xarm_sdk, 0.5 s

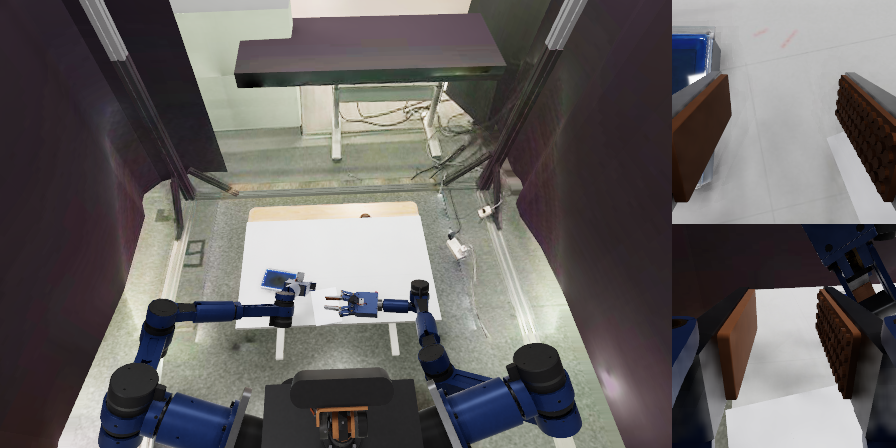R 432 18 114, 15 98 -13, 99 -15 1, 29. L 552 115 45, 54 -12 -83, -22 -98 0, 49. Camera -137 10 1434, 57 -2 -82, -4 -100 0
right.set_servo_cartesian([431.7, 18.5, 114.4, 177.1, -82.3, 84.1])
right.set_gripper_position(321)
left.set_servo_cartesian([551.6, 114.7, 44.9, -179.9, -33.9, -12.8])
left.set_gripper_position(547)

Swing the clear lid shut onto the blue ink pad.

right.set_servo_cartesian([434.1, 15.4, 113.8, 174.7, -82.2, 86.4])
right.set_gripper_position(342)
left.set_servo_cartesian([551.2, 117.9, 25.6, -180.3, -33.9, -12.7])
left.set_gripper_position(561)
